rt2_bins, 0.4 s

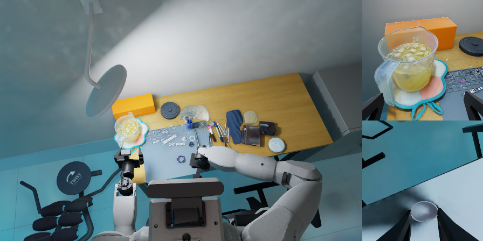R 386 -109 12, -1 0 -100, 28 96 0, 30. L 459 239 138, 95 -2 -32, -3 -100 -2, 89. Camera 45 14 1327, 43 -3 -90, -6 -100 0

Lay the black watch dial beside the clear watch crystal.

0 131 128 140 129 128 127 126 128 128 128 128 128 128 2
